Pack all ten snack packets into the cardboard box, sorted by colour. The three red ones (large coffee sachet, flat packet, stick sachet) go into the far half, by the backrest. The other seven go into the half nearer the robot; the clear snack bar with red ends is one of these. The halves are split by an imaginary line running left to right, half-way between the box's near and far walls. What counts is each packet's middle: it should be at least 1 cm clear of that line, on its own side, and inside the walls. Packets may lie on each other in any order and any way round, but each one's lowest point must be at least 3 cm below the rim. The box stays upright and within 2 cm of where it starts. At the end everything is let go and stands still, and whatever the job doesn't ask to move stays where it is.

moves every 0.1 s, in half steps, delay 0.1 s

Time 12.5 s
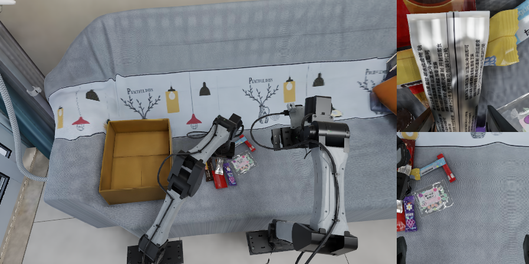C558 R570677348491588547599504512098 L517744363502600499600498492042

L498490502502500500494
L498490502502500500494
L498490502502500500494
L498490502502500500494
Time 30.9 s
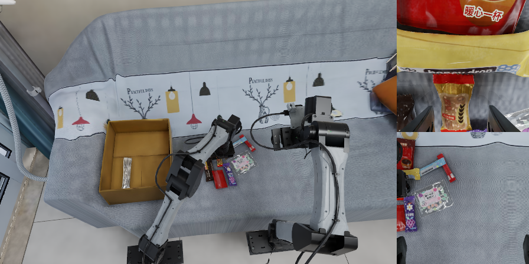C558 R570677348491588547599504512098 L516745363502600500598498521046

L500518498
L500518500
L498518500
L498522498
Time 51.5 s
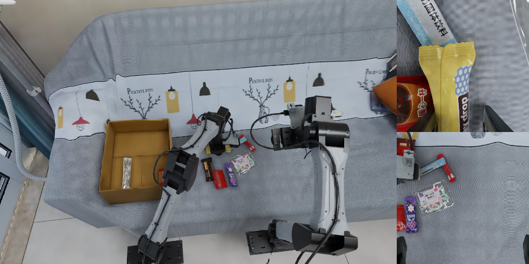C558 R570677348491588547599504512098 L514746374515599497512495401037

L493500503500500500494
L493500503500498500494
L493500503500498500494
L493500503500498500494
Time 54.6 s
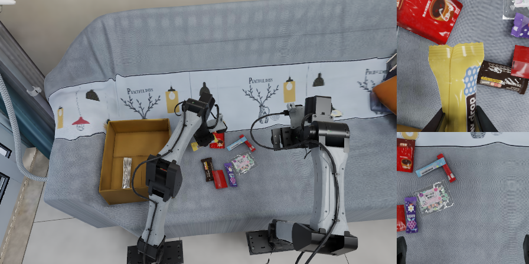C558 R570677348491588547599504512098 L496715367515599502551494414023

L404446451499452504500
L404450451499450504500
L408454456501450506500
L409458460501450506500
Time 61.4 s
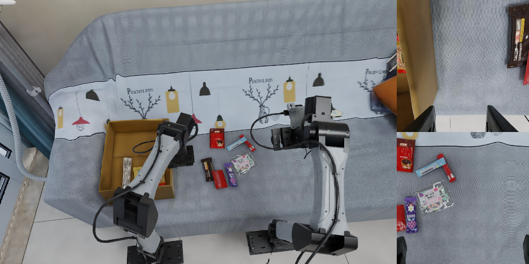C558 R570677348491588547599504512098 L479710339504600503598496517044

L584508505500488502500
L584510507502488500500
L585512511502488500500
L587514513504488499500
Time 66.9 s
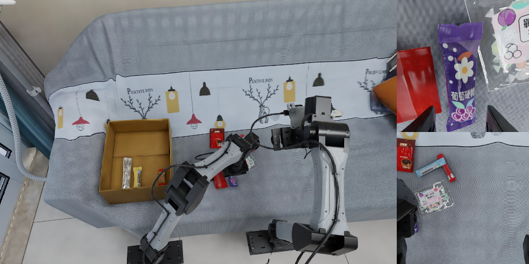C558 R570677348491588547599504512098 L528738341502600501597498524044

L506508487
L506510489
L505510493
L503510492
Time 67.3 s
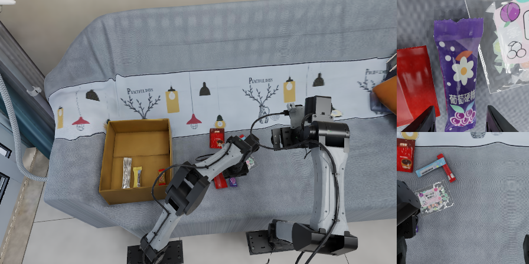C558 R570677348491588547599504512098 L528740340502600501597498524044

L503512492
L503514492
L503512492
L503514494
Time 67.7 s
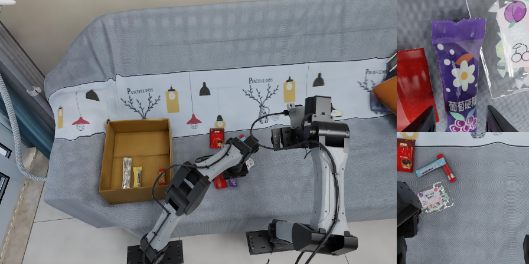C558 R570677348491588547599504512098 L528742340502600501597498524044

L503518492
L503518492
L503520492
L503522492
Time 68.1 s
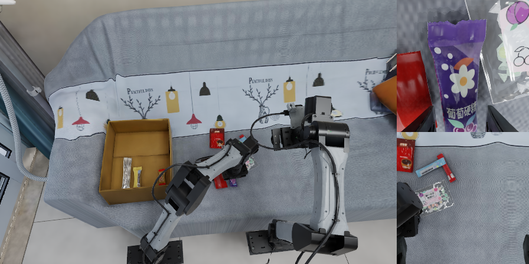C558 R570677348491588547599504512098 L528744340503600501597497524044

L501522492
L500524490
L501524492
L501522492
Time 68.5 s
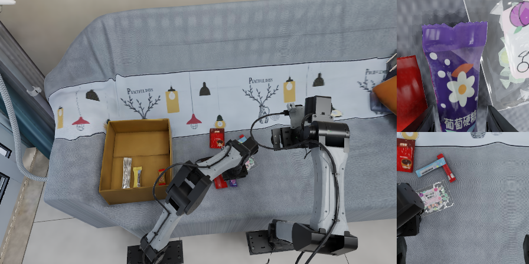C558 R570677348491588547599504512098 L528746340503600502597497524044

L501524492
L501524490
L500500500500500500500
L500500500
L500498500
L502496500
L502494498
L502492498
L500490498
L500488498
L500488498
L500486498
L500486498
L500486498500500500495
L500484498500500500495
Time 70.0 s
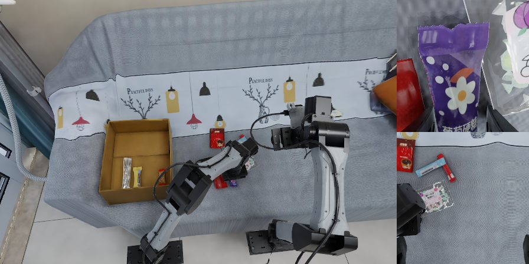C558 R570677348491588547599504512098 L528747341503600502597497524043

L500486498500500500494
L500486498500500500494
L500486498500500500494
L500486498500500500494
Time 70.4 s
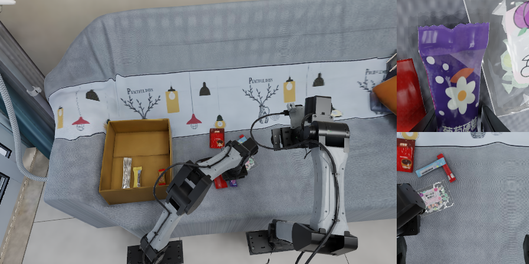C558 R570677348491588547599504512098 L528747341503600502597497524034

L500486498500500500494
L500486498500500500494
L500486498500500500494
L500488498500500500494
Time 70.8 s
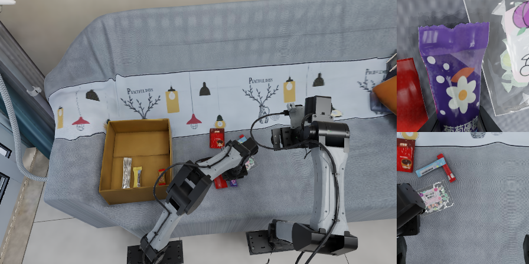C558 R570677348491588547599504512098 L528747341503600501597497524026

L500490498500500500494
L500492498500500498494
L502492498502500498494
L502492500502500498495
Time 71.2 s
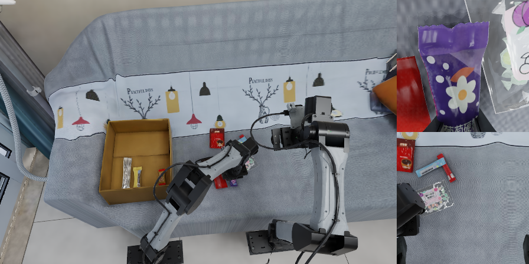C558 R570677348491588547599504512098 L528746340502600501597497524021

L502492498500500498495
L502492498500500498507
L502492498
L502492498
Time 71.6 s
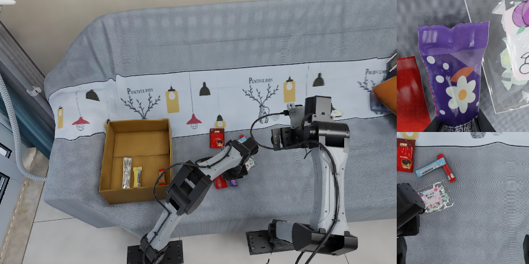C558 R570677348491588547599504512098 L528746340502600501597497524021

L502492498
L502492498
L502492500
L502494498
L502494500
L502494500
L502494500
L502494500
L502494500
L502494500
L502494500
L502494500
L502494500
L502494500
L502494500
L502496500
hold
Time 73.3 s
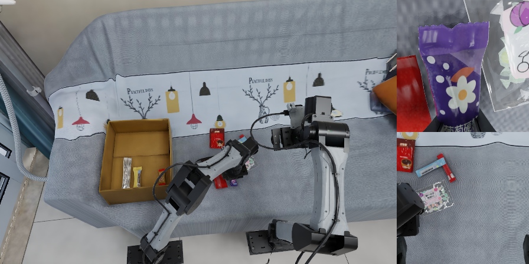C558 R570677348491588547599504512098 L528745341503600502597497524021

hold
hold
L494468499
L486436498502500500500
L466396499503500496500
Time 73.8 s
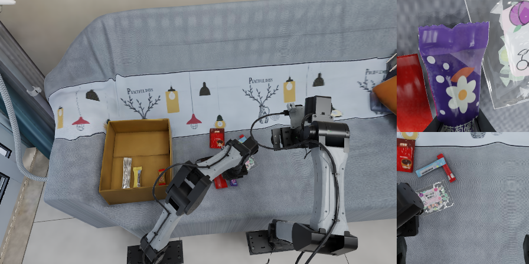C558 R570677348491588547599504512098 L528744340503600501597497524021

L446372498503502494500
L422370494503502494500
L404380496501504496500
L394396490501506496500
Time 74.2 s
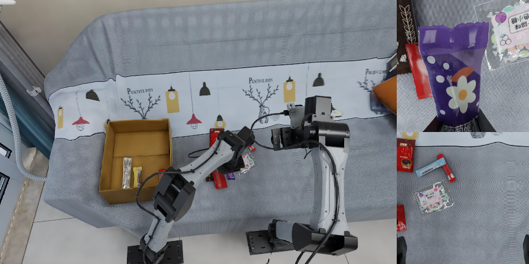C558 R570677348491588547599504512098 L521723340508599507597490524021

L395408488501508496500
L405428486501508496500
L417446486500510498500
L425462487500510498500
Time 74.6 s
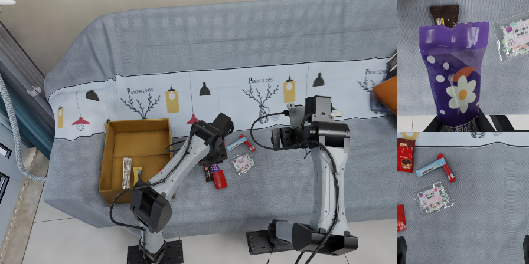C558 R570677348491588547599504512098 L506703340514598513596483524021

L431470490502510498500
L429472491505510497500
L429470491507510497500
L428468493509508497500
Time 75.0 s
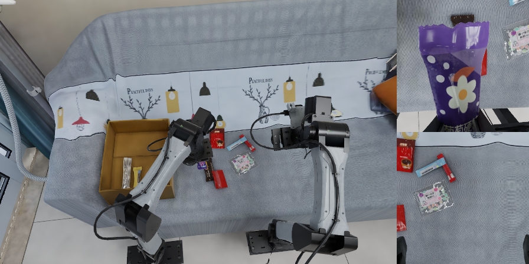C558 R570677348491588547599504512098 L494694339517597518595479522021

L430470497510508498500
L429474499512510498500
L429476501514510500500
L429478501514510502500
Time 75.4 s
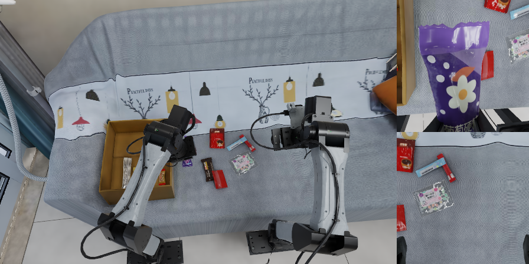C558 R570677348491588547599504512098 L481685338519594527595475520021

L429478503514510504500
L426484507513510506500
L426484511515510506500
L423488513515510508500
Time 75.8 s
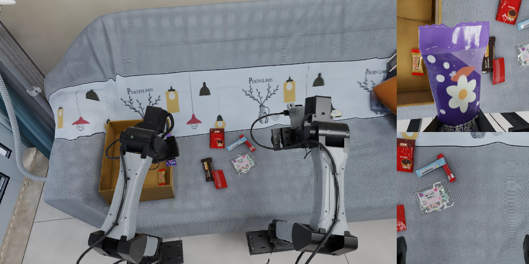C558 R570677348491588547599504512098 L468679337518592534595475519021

L421492512515510510500
L419506514508510513500
L419520514502510514500
L425544515492512515500
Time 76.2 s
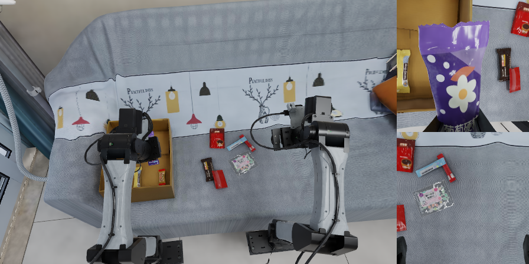C558 R570677348491588547599504512098 L454676336512590541596479518021

L431564514484512512500
L443584514474514508500
L451598517469512503500
L463612519465512501500
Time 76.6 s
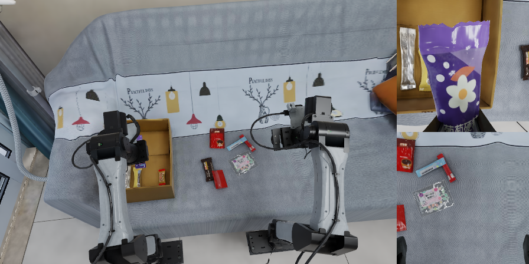C558 R570677348491588547599504512098 L444681335508593535597485518021

L469620516464512497500
L475618517468510497500
L477616519472508496500
L481618521474508496500
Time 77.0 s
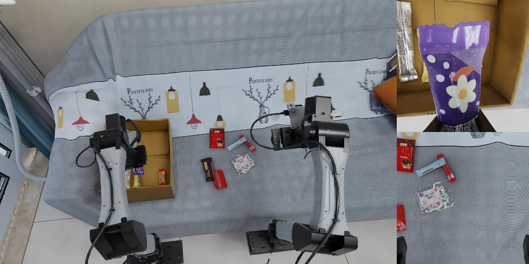C558 R570677348491588547599504512098 L440696334510598517598487517021

L481618521477506494500
L485620520479506495500
L485622518479506495500
L490620515481506495500
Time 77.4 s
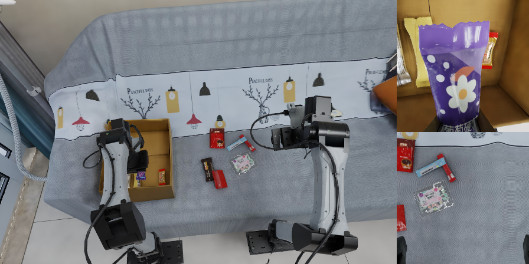C558 R570677348491588547599504512098 L439709334513599504598486517021

L492614515484504496500
L492596513488504498500
L492584511490504499500
L492576511492504499500
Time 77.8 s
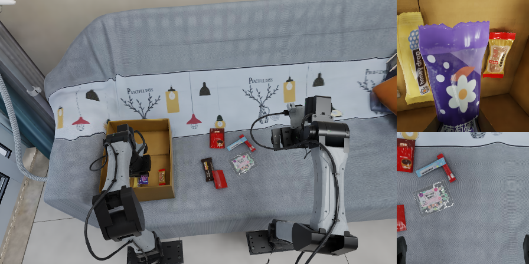C558 R570677348491588547599504512098 L439721334515599496598485517021

L495576505490504499500
L495572503490502499500
L495560503490502499500
L496556501492502499500
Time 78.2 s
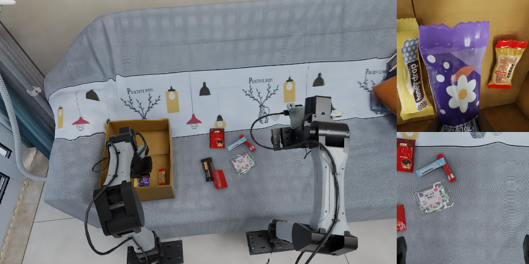C558 R570677348491588547599504512098 L439727335516599495597485517021

L498556500490502499500
L498558498490502499500
L499560496488504498500
L499560496488502498500
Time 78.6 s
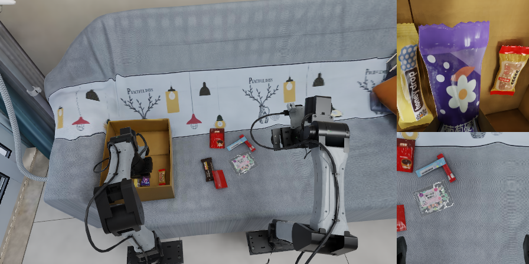C558 R570677348491588547599504512098 L439729335516599494597485517021

L499556496490502499500
L497550495490502499500
L497544495492502499500
L497542493490502499500
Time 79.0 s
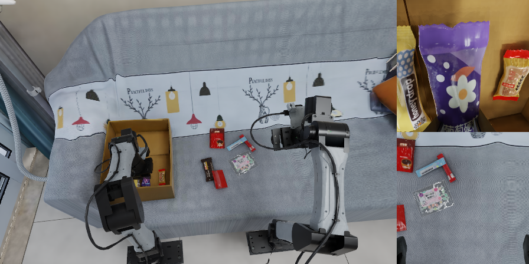C558 R570677348491588547599504512098 L439731335516599494597485517021

L499542494490502499500
L499540494490502499500
L499542494490502499500
L497542493490502499500
L497542493490502499500
L497542493490502499500
L499542494490502499500
L499540494490502499500
L499534494492502499500
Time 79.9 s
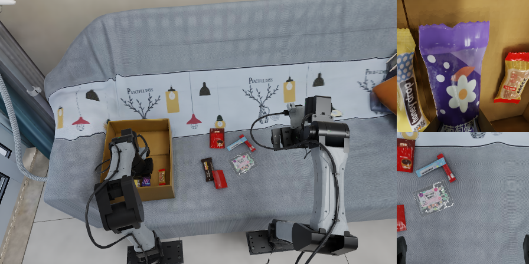C558 R570677348491588547599504512098 L439733335516598493597485517021

L499526494494502499500
L499524494
L499524494494502499500
L499524494494502499500
L499524494494502499500
L499524494494502499500
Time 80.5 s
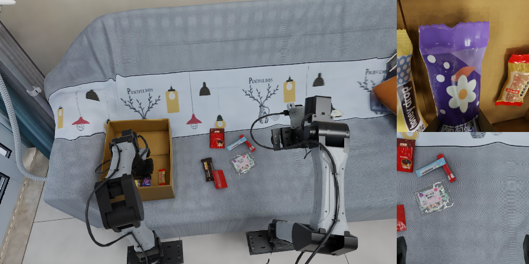C558 R570677348491588547599504512098 L439733335516598492597485517021

L499522496
L498514498
L498506500
hold
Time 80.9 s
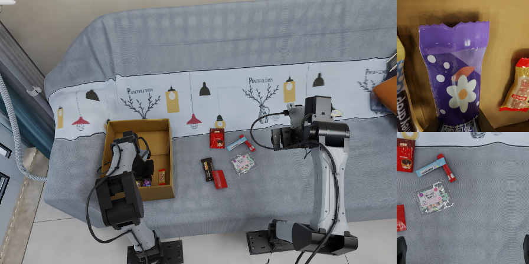C558 R570677348491588547599504512098 L439736335517598490597485517021

hold
hold
L498498498500502502540
L498494498500502502540
